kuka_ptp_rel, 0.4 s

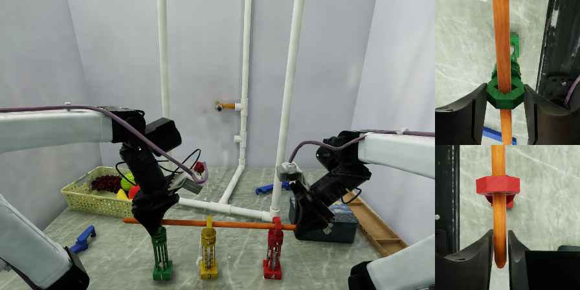R joints 8 61 48 -71 -44 -80, 147 -188 136, -1 70 -71, 100 3 1, 12. L joints -46 69 63 -70 15 41, 132 143 157, -1 -36 -93, -100 -3 2, 38. Camera -321 -11 520, 94 3 -35, 3 -100 0

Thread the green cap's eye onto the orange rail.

R: PTP_REL {A1 0.00, A2 0.00, A3 0.00, A4 0.00, A5 0.00, A6 0.24}
R: GRIP(0.0)
L: PTP_REL {A1 -0.17, A2 0.21, A3 0.13, A4 -0.09, A5 -0.20, A6 0.00}
L: GRIP(0.0)
